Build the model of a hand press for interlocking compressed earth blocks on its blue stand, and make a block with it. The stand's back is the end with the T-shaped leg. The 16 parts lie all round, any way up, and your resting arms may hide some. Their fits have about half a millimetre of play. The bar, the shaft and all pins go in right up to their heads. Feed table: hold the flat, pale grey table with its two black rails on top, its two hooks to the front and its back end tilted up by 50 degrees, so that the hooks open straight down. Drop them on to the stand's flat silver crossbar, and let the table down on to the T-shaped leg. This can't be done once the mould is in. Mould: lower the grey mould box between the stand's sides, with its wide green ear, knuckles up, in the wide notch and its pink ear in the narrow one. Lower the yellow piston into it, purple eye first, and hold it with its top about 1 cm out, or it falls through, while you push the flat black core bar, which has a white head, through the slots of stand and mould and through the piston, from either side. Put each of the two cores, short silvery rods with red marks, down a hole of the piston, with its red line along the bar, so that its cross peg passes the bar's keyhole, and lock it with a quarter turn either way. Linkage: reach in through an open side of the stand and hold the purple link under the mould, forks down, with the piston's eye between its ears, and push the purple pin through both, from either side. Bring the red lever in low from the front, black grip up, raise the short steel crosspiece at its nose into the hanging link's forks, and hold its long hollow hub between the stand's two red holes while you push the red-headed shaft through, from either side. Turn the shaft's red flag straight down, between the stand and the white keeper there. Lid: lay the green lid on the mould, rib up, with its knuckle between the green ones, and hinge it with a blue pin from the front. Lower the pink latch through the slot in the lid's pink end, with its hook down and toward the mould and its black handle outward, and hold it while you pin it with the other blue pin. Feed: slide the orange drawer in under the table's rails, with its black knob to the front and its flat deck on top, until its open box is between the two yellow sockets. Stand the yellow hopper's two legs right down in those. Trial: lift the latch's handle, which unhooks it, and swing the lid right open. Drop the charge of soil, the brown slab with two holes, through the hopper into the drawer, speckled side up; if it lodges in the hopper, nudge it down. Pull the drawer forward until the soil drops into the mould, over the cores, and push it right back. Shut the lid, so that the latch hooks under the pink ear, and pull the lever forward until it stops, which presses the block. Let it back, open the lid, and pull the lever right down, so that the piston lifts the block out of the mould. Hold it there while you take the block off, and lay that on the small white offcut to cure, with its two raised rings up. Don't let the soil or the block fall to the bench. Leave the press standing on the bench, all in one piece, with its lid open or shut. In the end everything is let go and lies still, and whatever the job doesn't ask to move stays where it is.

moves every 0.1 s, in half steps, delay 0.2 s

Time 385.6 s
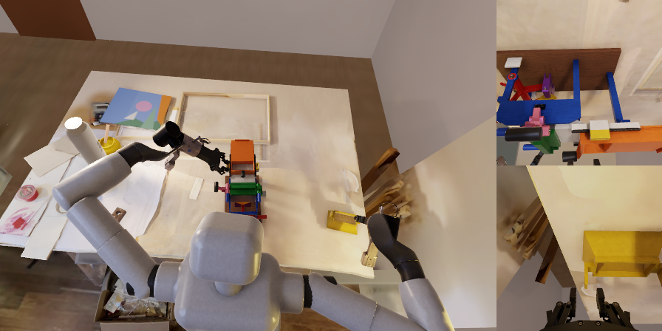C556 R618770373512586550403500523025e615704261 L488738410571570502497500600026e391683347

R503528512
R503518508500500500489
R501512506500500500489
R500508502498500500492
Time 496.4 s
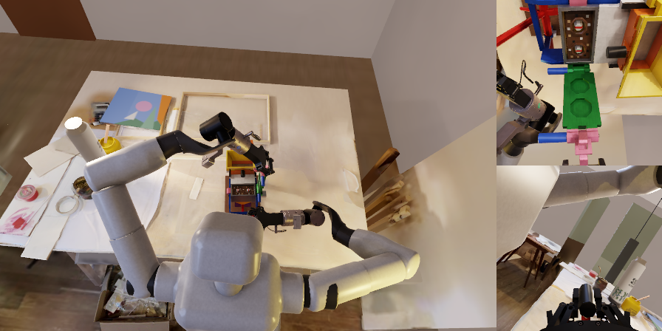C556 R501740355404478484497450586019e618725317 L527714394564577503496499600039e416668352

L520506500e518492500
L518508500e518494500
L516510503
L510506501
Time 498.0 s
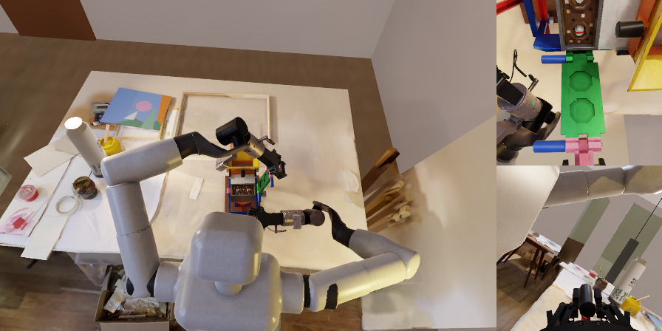C556 R501740355404478484497450586019e618725317 L537719394564577503496499600039e425668355

L508504499
L506504499
L504504500
L506504499
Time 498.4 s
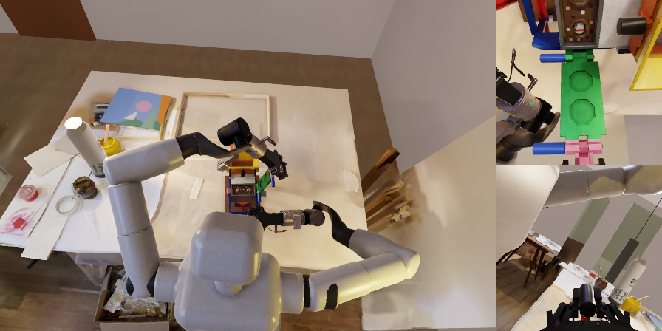C556 R501740355404478484497450586019e618725317 L538719395564577503496499600039e426668356

L506506499
L506504499
L506504499
L506502499
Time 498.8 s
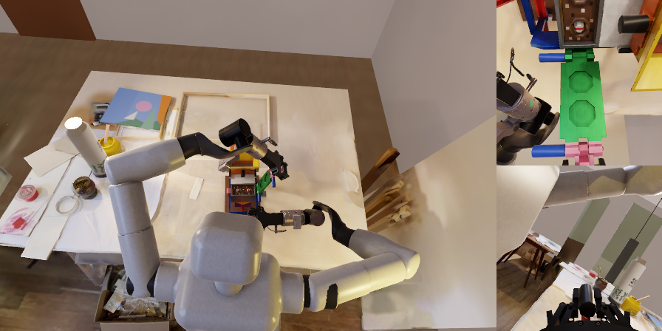C556 R501740355404478484497450586019e618725317 L539720395564577503496499600039e427669356

hold
hold
hold
hold
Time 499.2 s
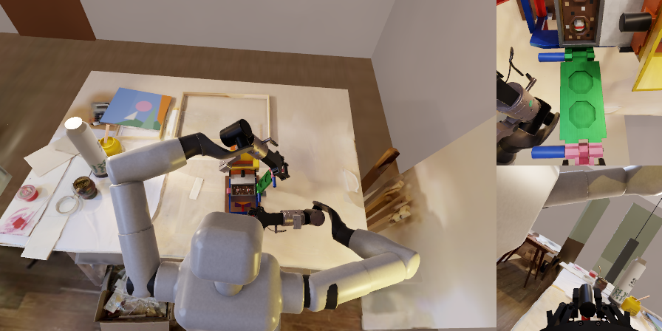C556 R501740355404478484497450586019e618725317 L540721395564577503496499600039e427669357

L500500500500500500518
L500500500500500500518
L500500500500500500514
hold
hold
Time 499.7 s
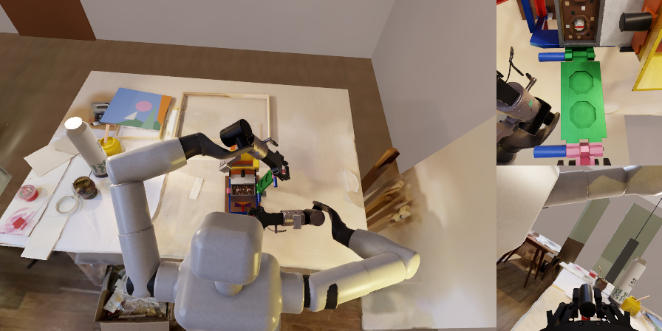C556 R501740355404478484497450586019e618725317 L540721395564577503496499600053e427669357

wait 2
L498498498
L496494498
L486484499
L478476500
L472468501
L470464499
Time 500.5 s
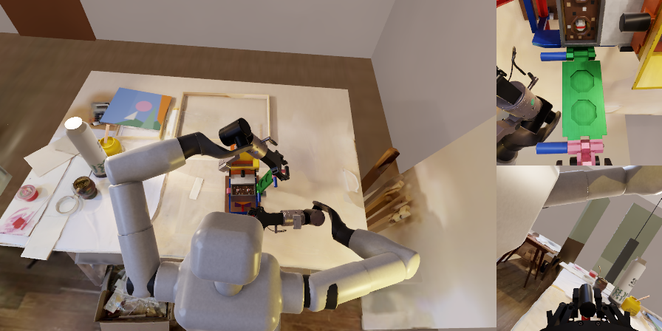C556 R501740355404478484497450586019e618725317 L538719394564577502497500600056e426668356

L474470500
L480478500
L488488501
L494494501
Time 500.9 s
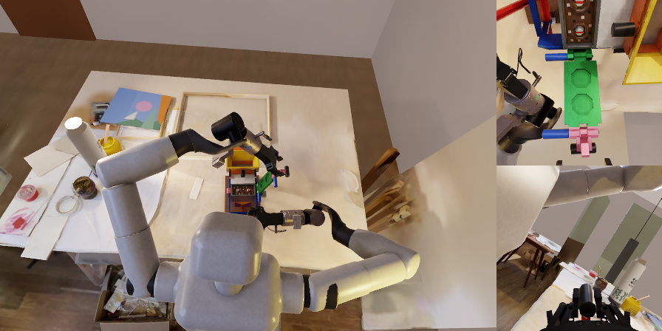C556 R501740355404478484497450586019e618725317 L534713394564577502497500600056e423666353

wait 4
R502502496
R501504494
R501506490
R501508486
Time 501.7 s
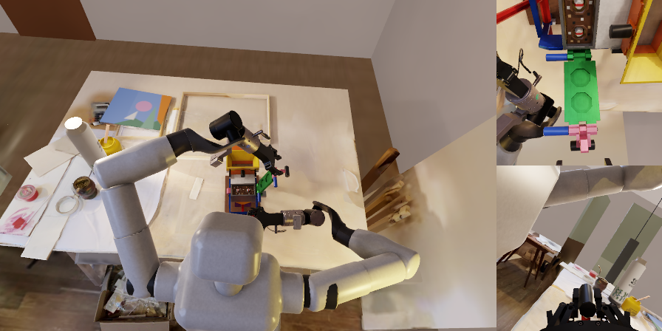C556 R501740355404478484497450586019e618725317 L533712394564577503496499600056e422666353

R501508488
R501508488
R501510488
R499510488
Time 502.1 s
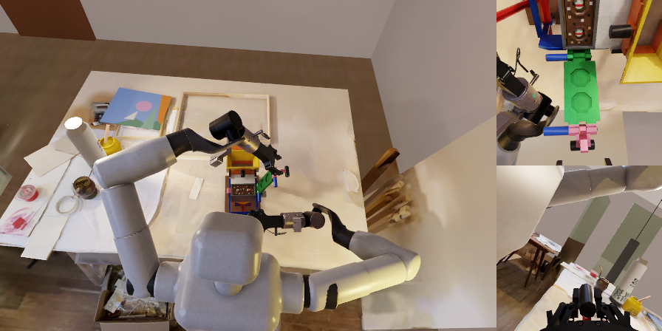C556 R501741353404478484497449586019e619725316 L533712394564577503496499600056e422666353

R499510488
R501510488
R501510490e503512488
R501510490e503512486
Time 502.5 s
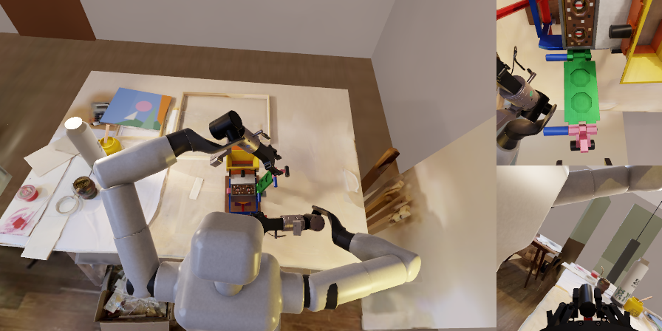C556 R501742352404478484497449586019e619725315 L533712394564577503496499600056e422666353

R501512488
R501510490
R501510492
R501510490
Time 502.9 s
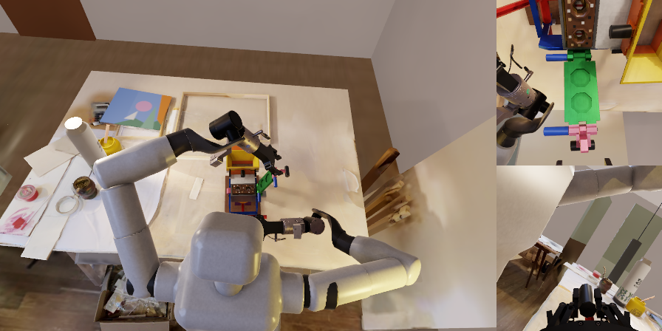C556 R501744349404478483497449586019e619727313 L533712394564577503496499600056e422666353

R501510490
R501510490
R501510490
R501510492
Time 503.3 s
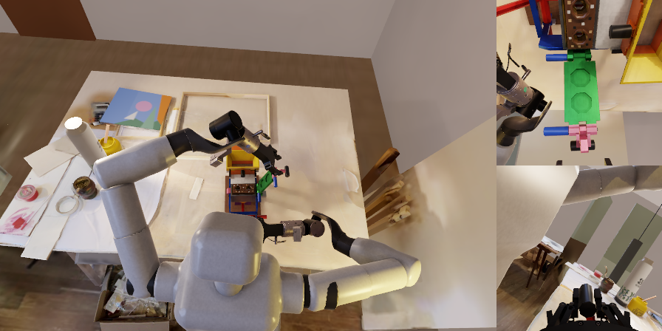C556 R501745347404478483497449586019e619727312 L533712394564577503496499600056e422666353

R501510492
R501510492
R501510492
R501510492e501510488
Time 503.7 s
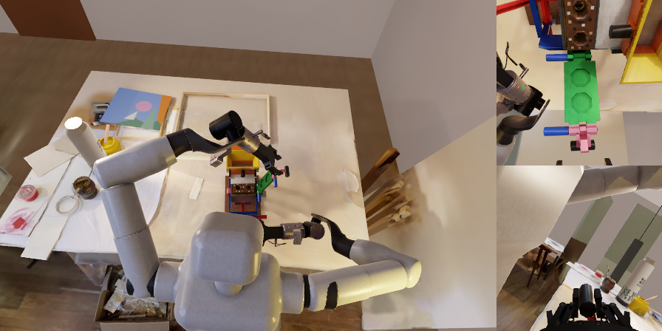C556 R501747346404478483497449586019e619728312 L533712394564577503496499600056e422666353

R501512492e501512486
R501510492
R501510492
R501510494
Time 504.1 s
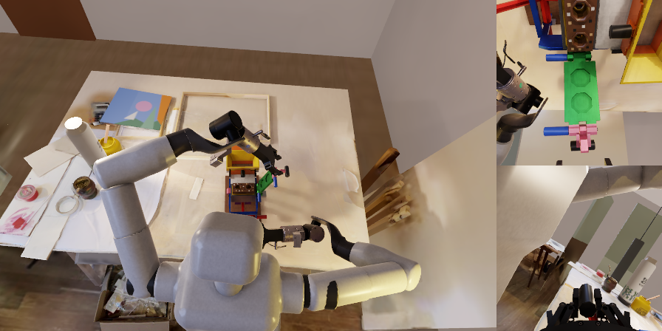C556 R501749344404478483496450586019e619729310 L533712394564577503496499600056e422666353

R501510494
R501512492
R501516490
R501516490
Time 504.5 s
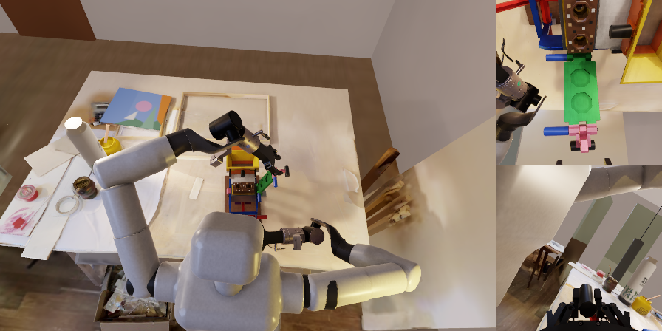C556 R501750343404477484497450586019e619730310 L533712394564577503496499600056e422666353

R500500500500500500490
hold
hold
hold
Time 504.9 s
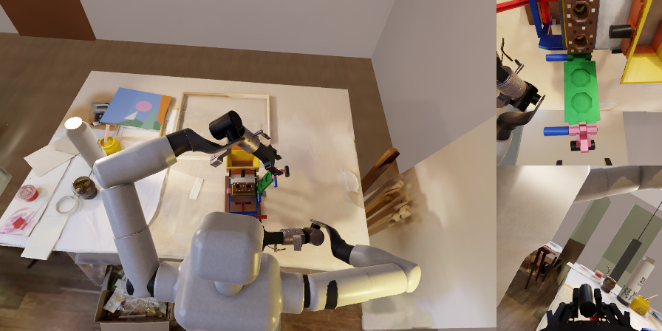C556 R501750343404476485499450587019e619730309 L533712394564577503496499600056e422666353

L462464505506496499500e472488478
L394400508518490500500e424470435
L376378507522486500500e410470420
L432426502514490497500e449486452
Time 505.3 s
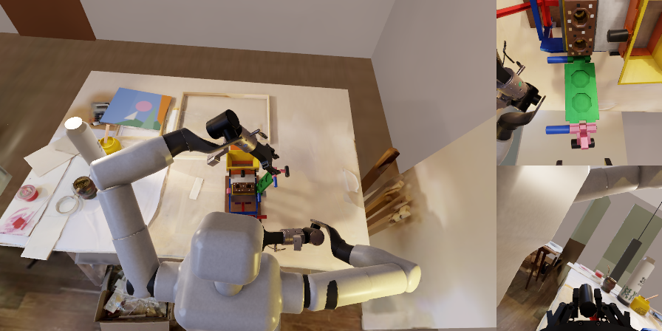C556 R501750343404476485499450587019e619730309 L527708394563577506495497600056e419665350

L484482497
L500504498
hold
hold
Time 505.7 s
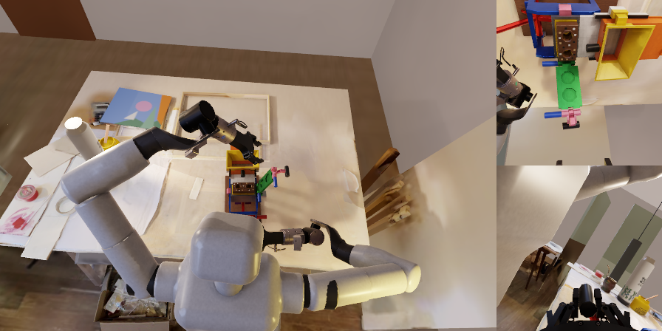C556 R501750343404476485499450587019e619730309 L515695395563576515490489599056e409662342

L496554504493502515500e521496510
L478668506482506548500e561494531
L454752498474508573500e597496545
L447716489476508562500e586502538
L469602489487504531500e544502518
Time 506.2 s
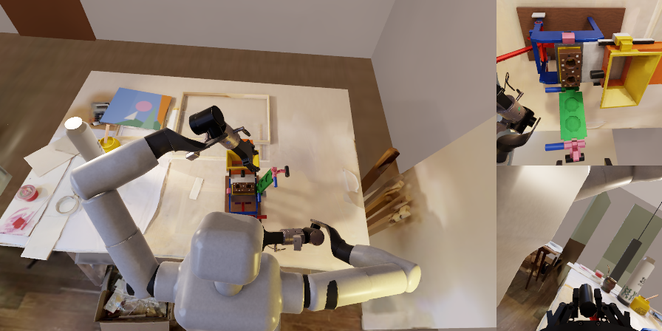C556 R501750343404476485499450587019e619730309 L512715395547588508494494600056e415661344

L492524499497500508500
hold
hold
hold
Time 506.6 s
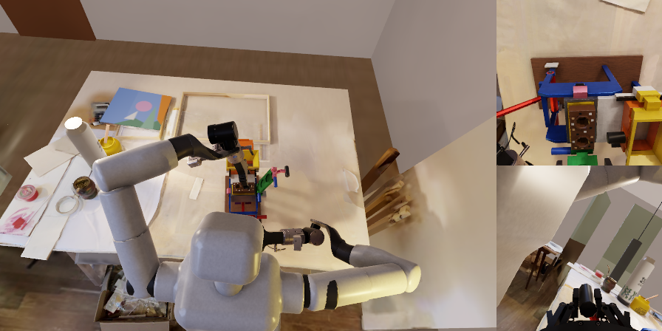C556 R501750343404476485499450587019e619730309 L506735394528596499497501600056e425661348

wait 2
L502508500
L504514500
L506524497
L510530495
L510530495e512498501
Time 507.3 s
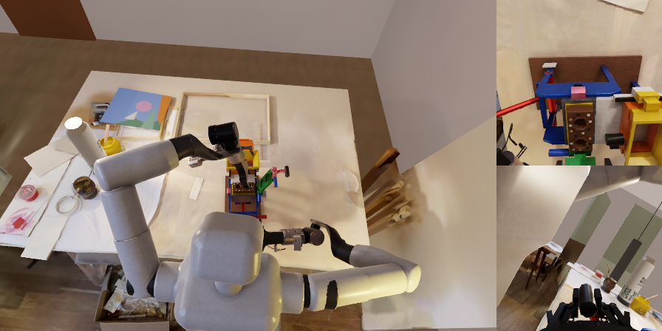C556 R501750343404476485499450587019e619730309 L507737395527596500496501600056e425662349

L510530495e514496499
L506530499
L508528497
L508528497
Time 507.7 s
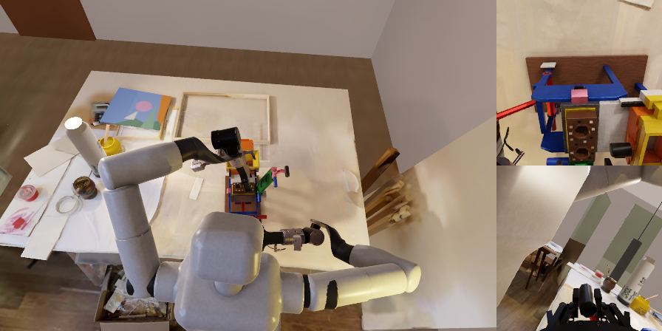C556 R501750343404476485499450587019e619730309 L508742394527596500497501600056e427662350

L508526497
L506520495500500498494
L506514495500500498494
L504506496500500498495
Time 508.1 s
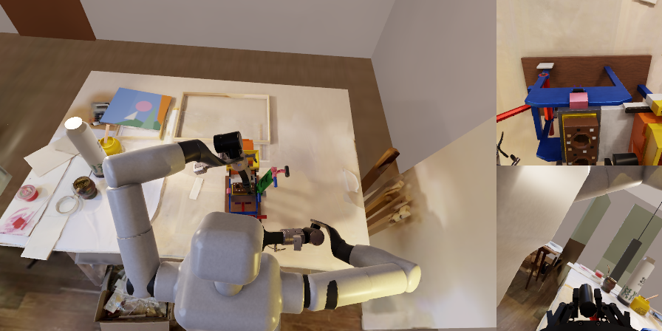C556 R501750343404476485499450587019e619730309 L510747395527596500496501600056e428664352

hold
L502500498500502500477
L502498498500502500478
L502498498500500500485
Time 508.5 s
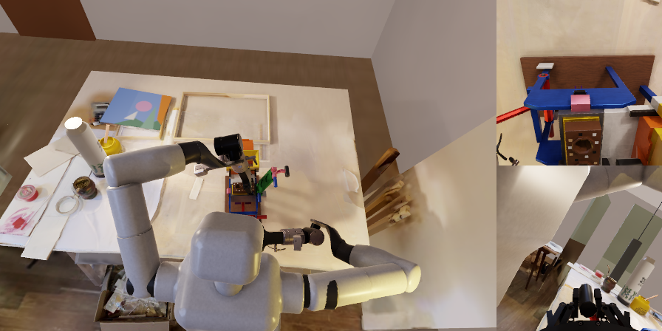C556 R501750343404476485499450587019e619730309 L510749394528596500496501600047e428664352

L502498500500500498490
L502498500500500498489
L502498500500500500489
L502496500
L502492500
L500480500
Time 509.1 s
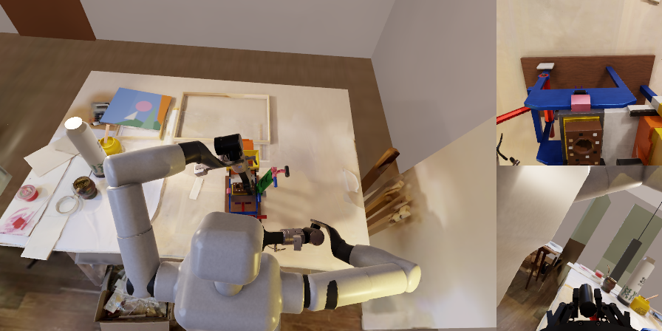C556 R501750343404476485499450587019e619730309 L510749394527596500496501600039e428664352

L500468500
L502448502
L504432502
L504426504e511470467
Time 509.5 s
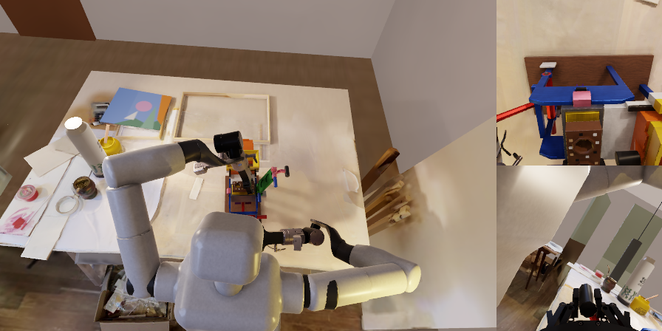C556 R501750343404476485499450587019e619730309 L510745394527596499496502600039e428663351

L504428504e513472469
L501448506
L500464504
L500484502
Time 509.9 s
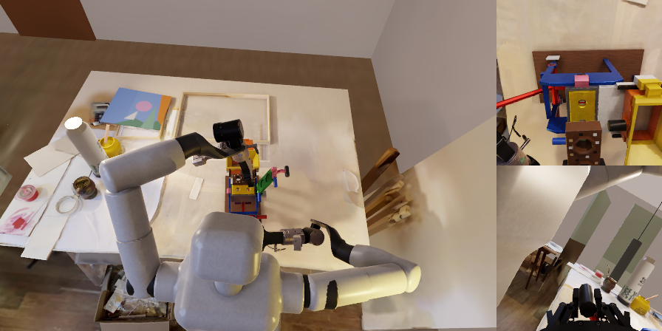C556 R501750343404476485499450587019e619730309 L510732394527596499497502600039e430658346

L500492502
hold
hold
L498496504502498498490e494500501
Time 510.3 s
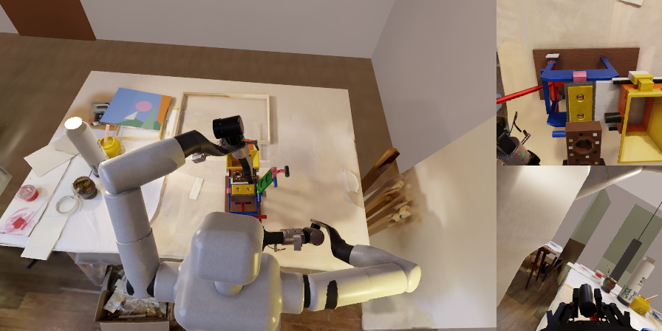C556 R501750343404476485499450587019e619730309 L510729394527596500497501600039e430657345

L497490516503492494490e486502499
L493482531503484486490e472504501
L486476543504476482490e460508500
L471472557506468479490e450510499
L459470562506462479490e443514495
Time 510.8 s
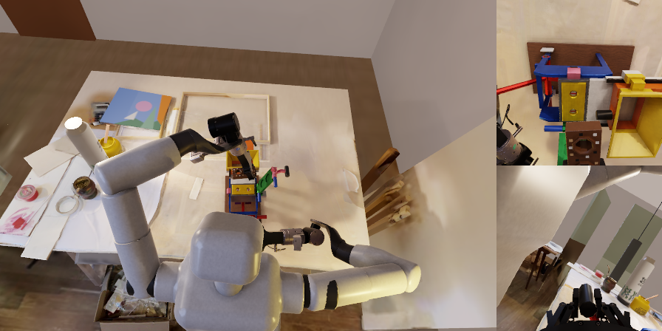C556 R501750343404476485499450587019e619730309 L510726399533594505488499599039e427658345

L446470567504458480490e437516494
L434472566502456480490e435520492
L419478562500454482490e433524490
L410486552499456486490e433526488
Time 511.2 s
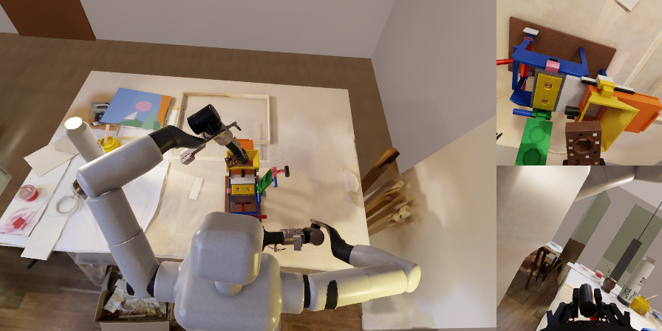C556 R501750343404476485499450587019e619730309 L501720412543588520461499592039e416660344

L409494540497460488490e439528488
L414498530495464490490e445528487
L419502519493470493490e453526486
L433506512493476495490e461522488
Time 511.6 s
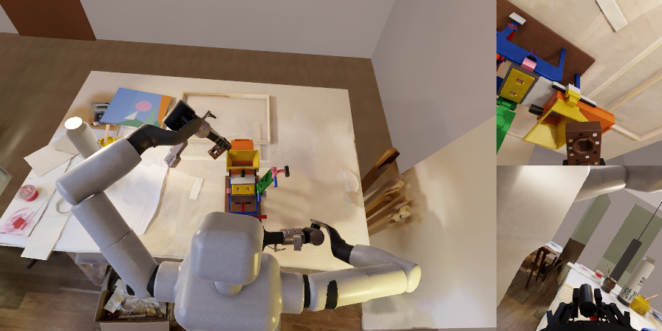C556 R501750343404476485499450587019e619730309 L483717422543584532435504576039e404665342

L450506507496482496490e471518491
L470506503496490498490e483512493
L490502499e492506499
hold
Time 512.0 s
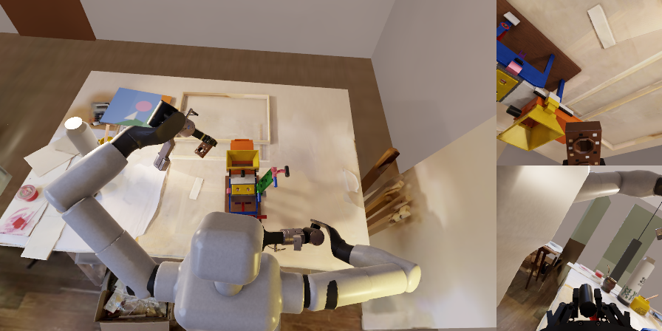C556 R501750343404476485499450587019e619730309 L471718425540585536424508564039e397669340

hold
hold
hold
hold
